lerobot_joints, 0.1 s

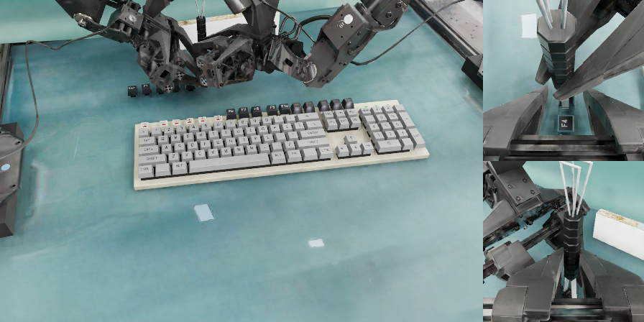R joints -2 40 12 62 -59 -32, 167 89 95, 77 63 -13, 63 -77 -2, 11. L joints 38 18 46 68 -34 -33, 164 89 33, -5 -76 -65, -100 7 0, 32. Camera -447 179 487, 65 -17 -74, -24 -97 1
{"right_j1.pos": -1.8, "right_j2.pos": 39.9, "right_j3.pos": 11.8, "right_j4.pos": 61.7, "right_j5.pos": -59.3, "right_j6.pos": -32.1, "right_grip.pos": 18, "left_j1.pos": 38.1, "left_j2.pos": 18.1, "left_j3.pos": 45.8, "left_j4.pos": 67.6, "left_j5.pos": -33.7, "left_j6.pos": -32.6, "left_grip.pos": 52}

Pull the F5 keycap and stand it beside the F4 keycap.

{"right_j1.pos": -1.8, "right_j2.pos": 39.9, "right_j3.pos": 11.8, "right_j4.pos": 61.7, "right_j5.pos": -59.3, "right_j6.pos": -32.1, "right_grip.pos": 0, "left_j1.pos": 37.8, "left_j2.pos": 19.7, "left_j3.pos": 45.5, "left_j4.pos": 66.3, "left_j5.pos": -33.5, "left_j6.pos": -31.3, "left_grip.pos": 42}
